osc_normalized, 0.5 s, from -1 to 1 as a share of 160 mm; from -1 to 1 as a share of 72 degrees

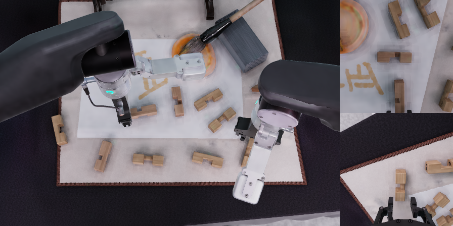R 350 -161 40, 0 1 -100, 37 93 1, 33. L 420 97 40, -2 0 -100, -99 -16 2, 31. Camera 143 -5 860, 31 1 -95, -3 -100 -2

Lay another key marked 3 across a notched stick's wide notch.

[0.004, -0.002, -0.098, -0.001, 0.000, 0.000, 1.00, -0.002, 0.002, -0.102, 0.002, -0.003, -0.001, 1.00]
